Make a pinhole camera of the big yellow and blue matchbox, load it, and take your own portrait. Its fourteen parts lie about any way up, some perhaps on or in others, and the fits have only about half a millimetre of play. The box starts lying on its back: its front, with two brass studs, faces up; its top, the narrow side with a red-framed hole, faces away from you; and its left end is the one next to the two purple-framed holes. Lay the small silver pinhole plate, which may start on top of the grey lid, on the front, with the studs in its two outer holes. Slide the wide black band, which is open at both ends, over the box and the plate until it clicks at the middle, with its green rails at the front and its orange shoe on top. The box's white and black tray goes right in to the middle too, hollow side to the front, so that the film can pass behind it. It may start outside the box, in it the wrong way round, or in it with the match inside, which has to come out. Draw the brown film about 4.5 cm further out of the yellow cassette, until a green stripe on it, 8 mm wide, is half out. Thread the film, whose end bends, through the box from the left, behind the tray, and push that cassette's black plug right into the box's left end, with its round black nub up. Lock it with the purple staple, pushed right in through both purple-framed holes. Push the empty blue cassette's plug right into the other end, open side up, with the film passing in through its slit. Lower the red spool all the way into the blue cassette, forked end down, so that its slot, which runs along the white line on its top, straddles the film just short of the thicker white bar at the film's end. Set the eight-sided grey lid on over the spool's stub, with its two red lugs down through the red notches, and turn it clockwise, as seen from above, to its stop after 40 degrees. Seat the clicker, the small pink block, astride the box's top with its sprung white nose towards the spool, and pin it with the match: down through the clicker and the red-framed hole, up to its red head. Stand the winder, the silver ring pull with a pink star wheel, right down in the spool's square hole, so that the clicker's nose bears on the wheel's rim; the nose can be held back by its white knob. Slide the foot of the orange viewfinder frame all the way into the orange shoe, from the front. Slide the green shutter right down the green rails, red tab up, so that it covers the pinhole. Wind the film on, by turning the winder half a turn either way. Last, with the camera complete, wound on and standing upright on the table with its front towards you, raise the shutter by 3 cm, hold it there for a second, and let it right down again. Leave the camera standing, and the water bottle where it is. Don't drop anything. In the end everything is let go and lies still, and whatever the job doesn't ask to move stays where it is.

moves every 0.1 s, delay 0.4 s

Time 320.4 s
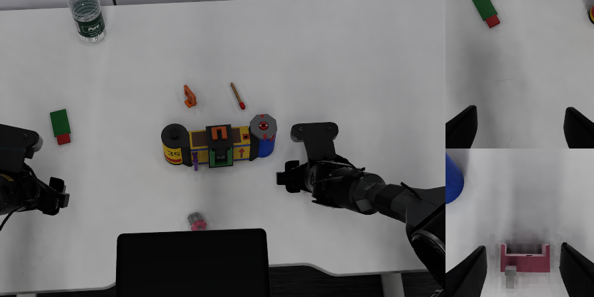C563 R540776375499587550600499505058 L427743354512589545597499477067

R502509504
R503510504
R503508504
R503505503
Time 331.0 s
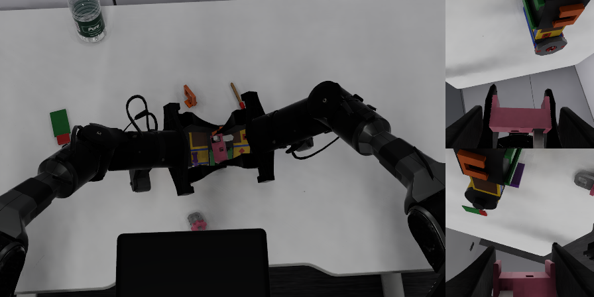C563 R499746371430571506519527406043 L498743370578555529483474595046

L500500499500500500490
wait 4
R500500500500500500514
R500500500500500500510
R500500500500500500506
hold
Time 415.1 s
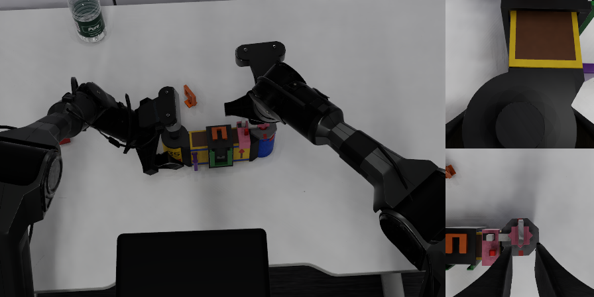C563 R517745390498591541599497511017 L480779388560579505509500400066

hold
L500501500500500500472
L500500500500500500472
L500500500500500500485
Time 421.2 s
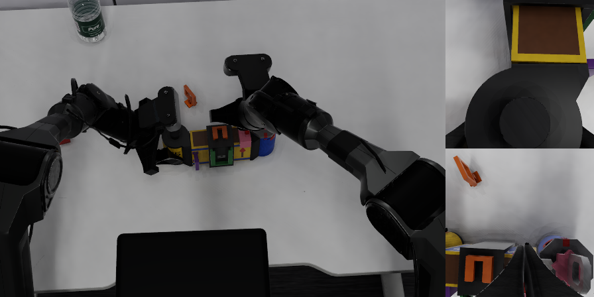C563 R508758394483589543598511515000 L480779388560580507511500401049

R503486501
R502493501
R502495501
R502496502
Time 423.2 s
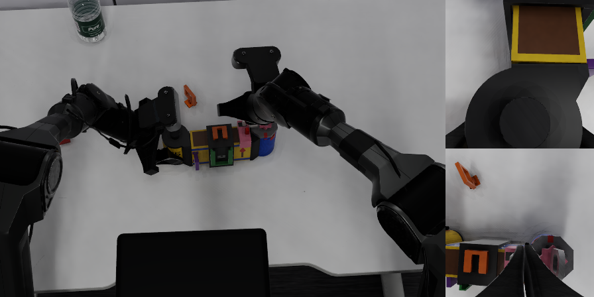C563 R511753394482588543598513516000 L480779388560580507511500401049

R495511499
R493509498
R491507498
R489506498
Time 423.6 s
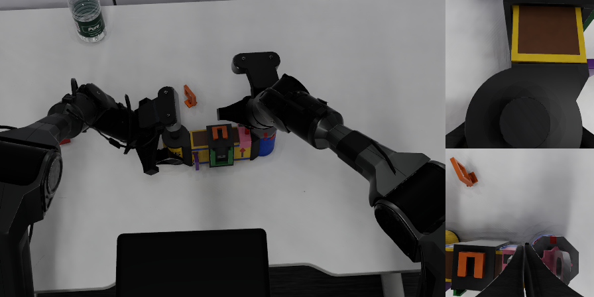C563 R511756394482588543598513515000 L480779388560580507511500401049

R492505499
R495505499
R497505499
R498505499
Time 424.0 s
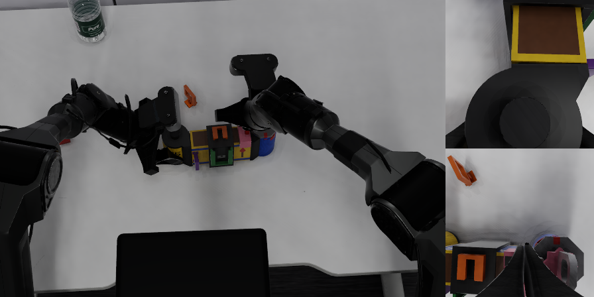C563 R510758394482589543598513514000 L480779388560580507511500401049

R499506498
R499506498
R499505498
R499504498
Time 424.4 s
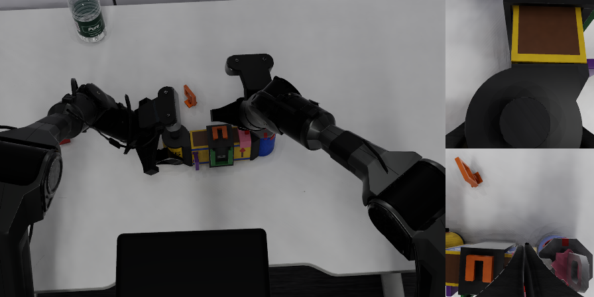C563 R508757394482588543598513515000 L480779388560580507511500401049

R500504498
R500503498
R500503498
R500503498
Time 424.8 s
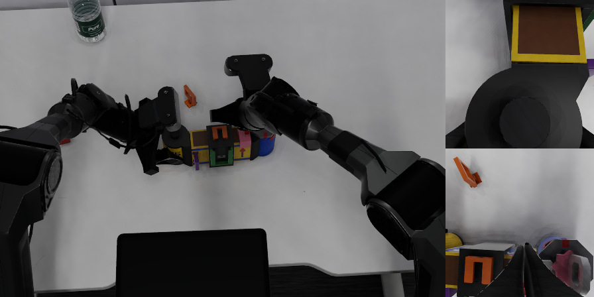C563 R508758394483588544598512515000 L480779388560580507511500401049

R500503498
R500502499
R500502499
R500502499
R500502499
R500502499
R500502499
R501502499
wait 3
R500496499
R501492499
R500487499
R500483499
R498484500501502494524
R496486502503504488524
R497488503504504490516
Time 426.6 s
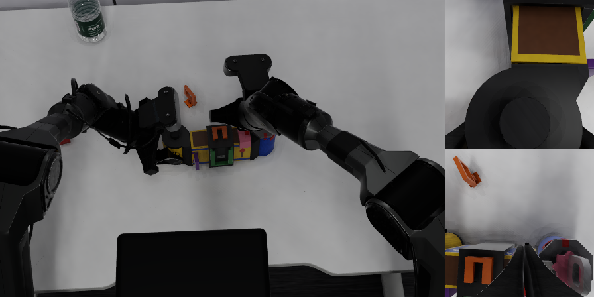C563 R508758394484589543598511514000 L480779388560580507511500401049

R501488506505503495500
R501490508505502500500
R501493509504501502500
R500495508504501502500
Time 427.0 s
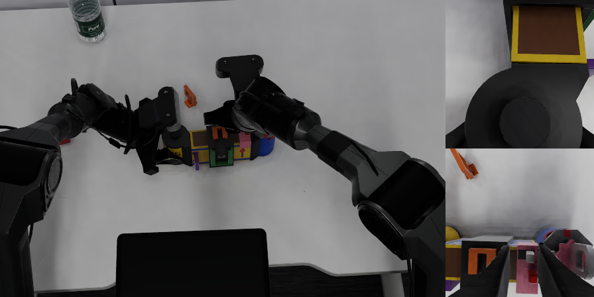C563 R507757392492591541599502513022 L480779388560580507511500401049

R500497508504500502500
R500496508504500502500
R499496508504500503500
R498496509505500503500
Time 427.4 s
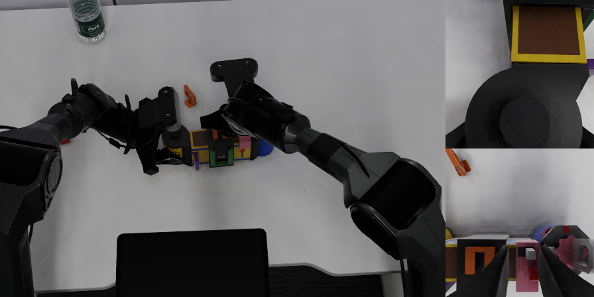C563 R507759391497591542599498512023 L480779388560580507511500401049

R498496509505500503500
R498493509505500503500
R498492508504500502500
R499492507504500502500
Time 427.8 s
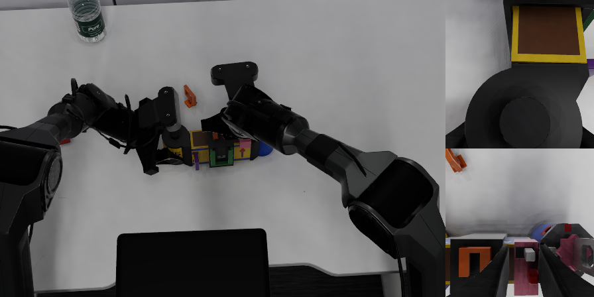C563 R508761391498591542599497511023 L480779388560580507511500401049

R499492507503500502500
R499492507503500502500
R499492506503499502500
R499493506503499502500
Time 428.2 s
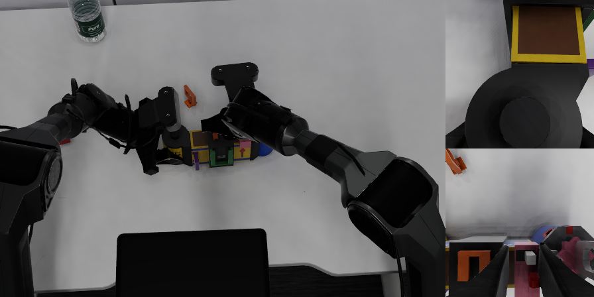C563 R507761392497590543599498511023 L480779388560580507511500401049

R500494505
R501495503
R502495502
R501496501
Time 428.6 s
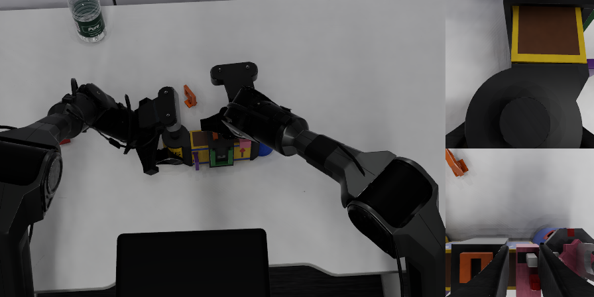C563 R507761392496590544599499512023 L480779388560580507511500401049

R501498500
R500499500
hold
hold
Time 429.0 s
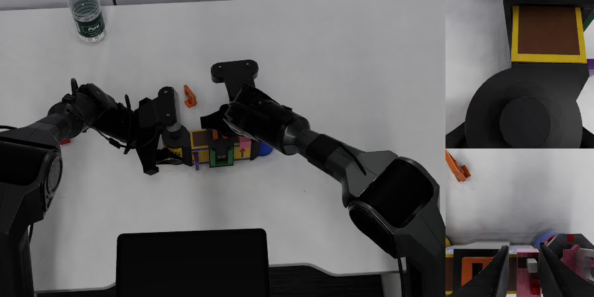C563 R507760393496589545599499511023 L480779388560580507511500401049

hold
R498500500
R496500499
R494500499
R492500499
R491500499
R491502498
R493504497
R494504497
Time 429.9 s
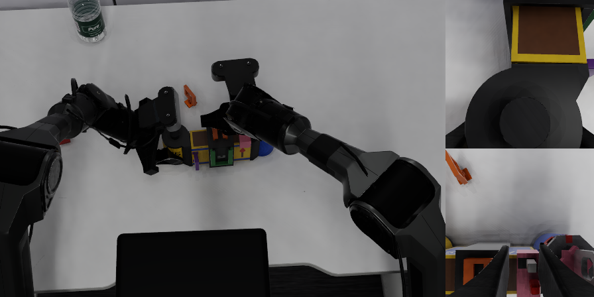C563 R507759394495589546599500511023 L480779388560580507511500401049

R495504497
R495504497
R497503497
R498503497
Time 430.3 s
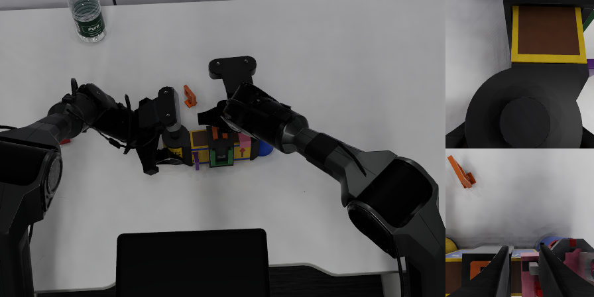C563 R505758394495589546599500511023 L480779388560580507511500401049

R500503497
R500502498
R500502498
R500502498
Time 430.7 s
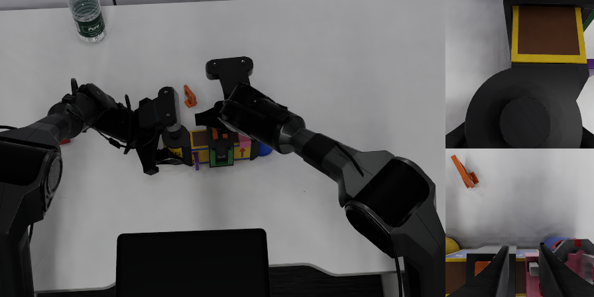C563 R504759394495589546599500512023 L480779388560580507511500401049

hold
hold
hold
R503500500
R506500500
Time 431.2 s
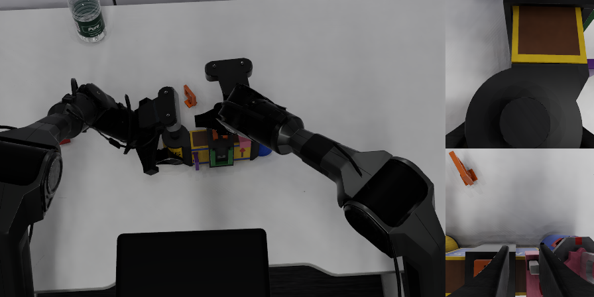C563 R505759393496589546599499512023 L480779388560580507511500401049

R508500500
R509498501
R506496502
R505495504
R505488503
R505481501
R505475500
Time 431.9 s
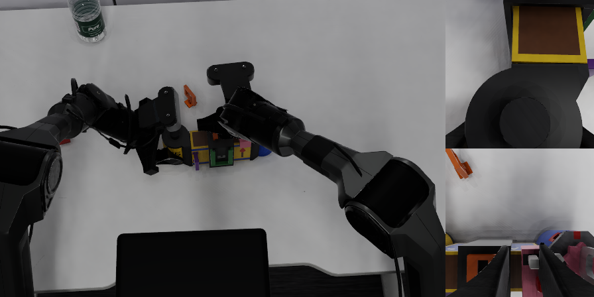C563 R506761392497590544599498512023 L480779388560580507511500401049

R505471499
R504477500
R504485501
R503491502
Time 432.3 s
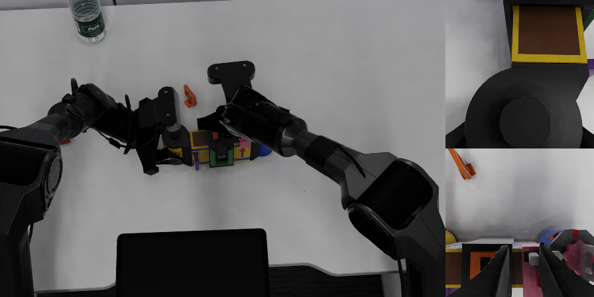C563 R506759392495589545599499512023 L480779388560580507511500401049

R502493502
R503493502
R502493502
R502494502
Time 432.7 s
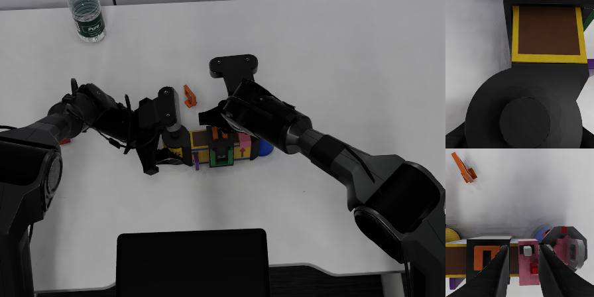C563 R506754391496589545599499511023 L480779388560580507511500401049

R502496502
R502498502
R502499502
R502500501
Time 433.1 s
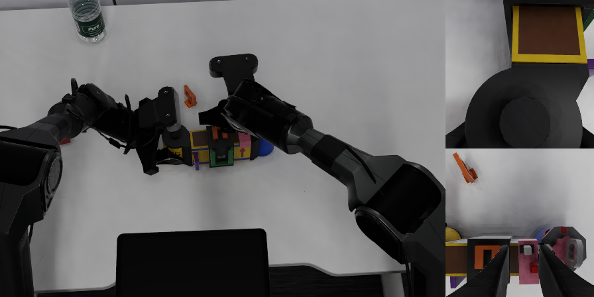C563 R506753391495589545599499512023 L480779388560580507511500401049

hold
hold
hold
L500500500500500500514
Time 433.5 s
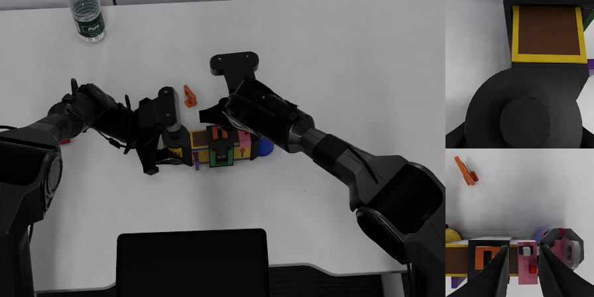C563 R507752392495589545599499512023 L480779388560580507511500401049

L500500500500500500510
L500500500500500500506
hold
hold
hold
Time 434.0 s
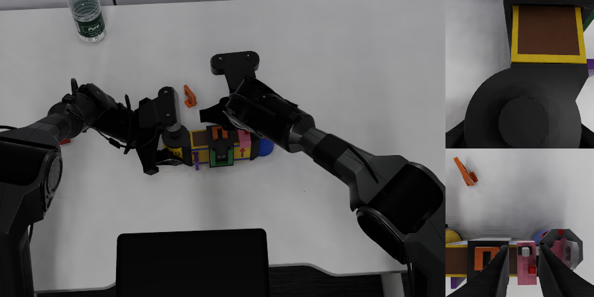C563 R507752392495589545599499512023 L480779388560580507511500401059

L494491499
L489482499
L484475498
L482469497
L486477498
L492486498
L496492499
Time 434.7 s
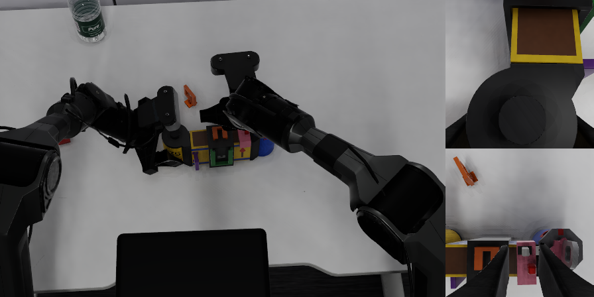C563 R507752392495589545599499512023 L479777388560580507511500401059

L497493499
L497493500
L498494500
L498496501
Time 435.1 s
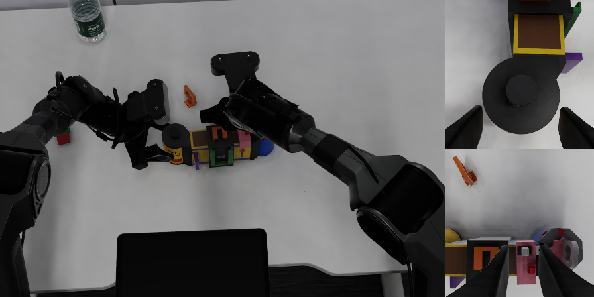C563 R507752392495589545599499512023 L475772388560580506511500401059

L499498501
hold
hold
hold
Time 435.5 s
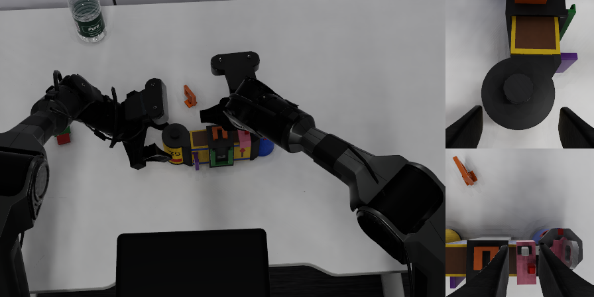C563 R507752392495589545599499512023 L475771387560580506510500401059

R515487492500499500510 L502478504500498501500
R530476483500498500510 L503457508499496502500
R538475479500497500513 L504450513499493504495
R539480478500496499509 L506455516498490505495
R536488479499496498505 L508465515497490505500
R535492479499496498509 L510478517496488506500
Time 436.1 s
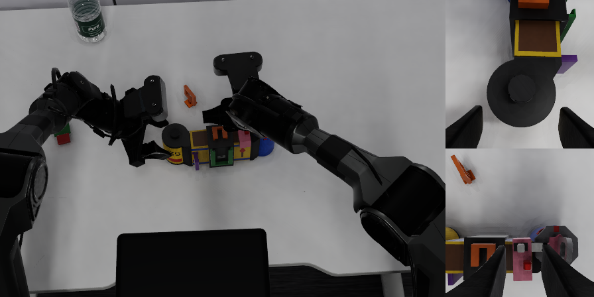C563 R511749390495589545599500512032 L474765389560580508513500401059

R536494479500496499509 L510487519496487506500
R535494479500496499505 L510494521496487506500
R534495480501495500509 L510503521496487507493
R534495481501495500509 L510508522496487507493
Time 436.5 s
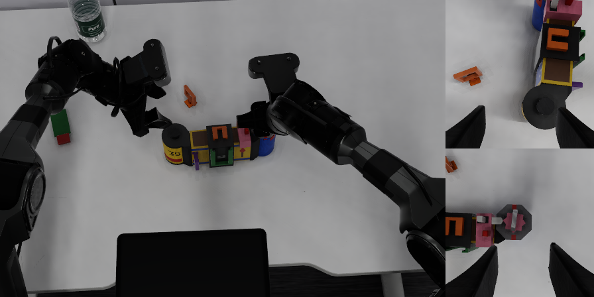C563 R523743384494589546599500515042 L475752395555583513522500403055

R533495481501495500500 L511509522496487507500
R533495481501495500509 L511519522496487507500
R534495481501495500508 L510529522496487506500
R533496481501495500500 L510536520496488506500
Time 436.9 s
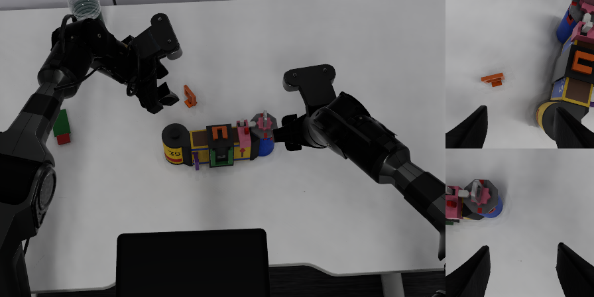C563 R536740377493589545598499518054 L477747403547586519537500407050

R533498481501495500505 L509542518498491505500
R533500480500495500505 L508544515500493503500
R531502481500496499500 L508543513501495502500
R521502486499496499500 L507534509501497501500
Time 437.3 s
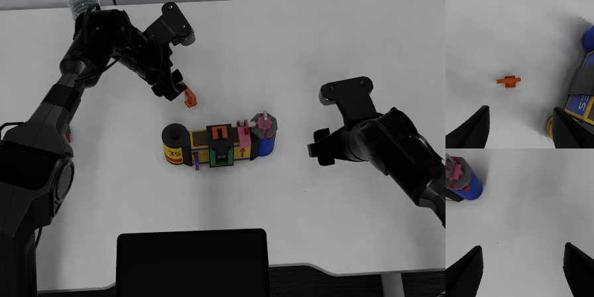C563 R549738371491589545598499522064 L479752410537591520550499413048

R517506488499496499500 L505523504
R515508489499497500500 L504513501
R514509490 L504508501
R511507493 L504508501
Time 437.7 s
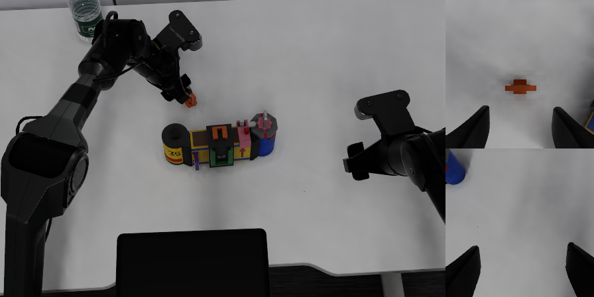C563 R560738365489588546597499525068 L480764414532592521556499417048

R508505496 L504508501
R506504497500498500500 L504508501
R506503498 L504507500
R506503498 L503505499
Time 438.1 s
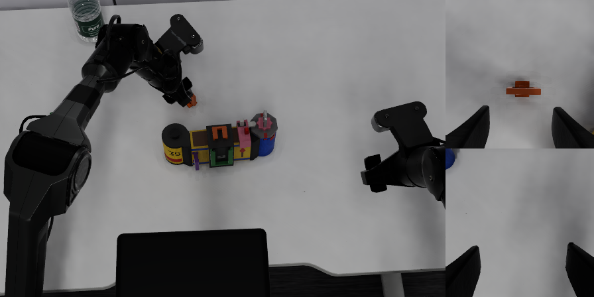C563 R567740361489589545596499527068 L481766415532592521557499418048

R506503498501498500500 L501503499
R504503498
R502501500
R500500502
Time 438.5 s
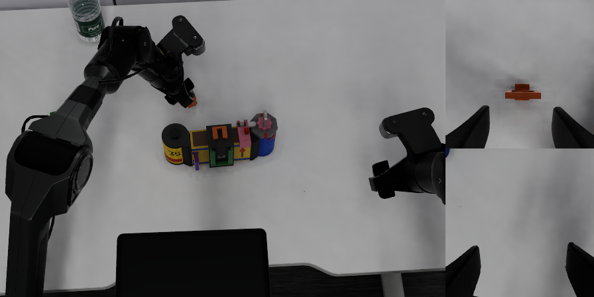C563 R569742360488589544596499528068 L482768415532592522557500418048

R499499503
R499499503
R499499503
R499500502
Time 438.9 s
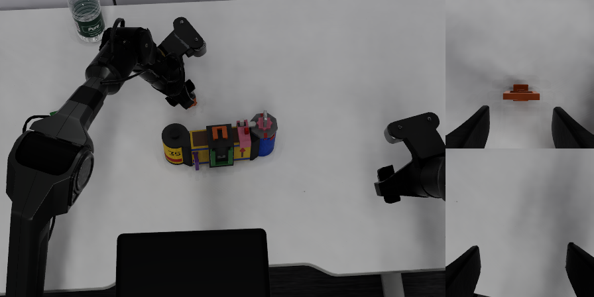C563 R571743358488589544596499529068 L482768415532592522557500418048

hold
hold
hold
hold
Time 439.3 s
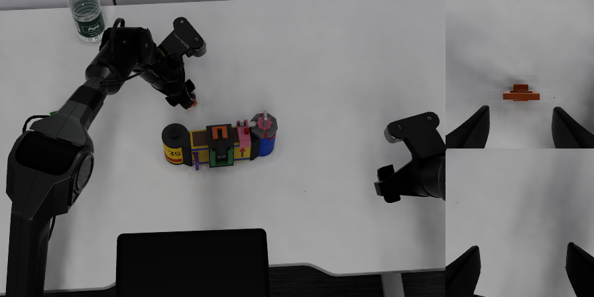C563 R571742359488589545596499529068 L482768415532592522557500418048

L502508502
L504514503499499500500
L505514503
L506513503
L506509504
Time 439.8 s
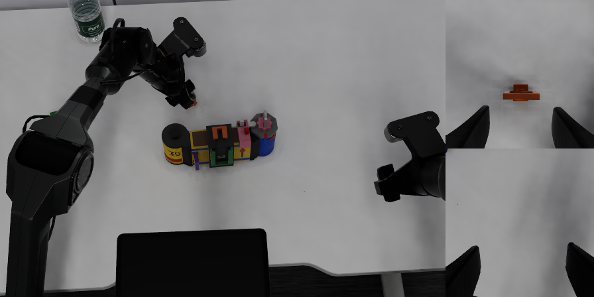C563 R570742359487588545596499529068 L482768415531592522557500418048

L506506506
L506505506
L506504505
L506504504
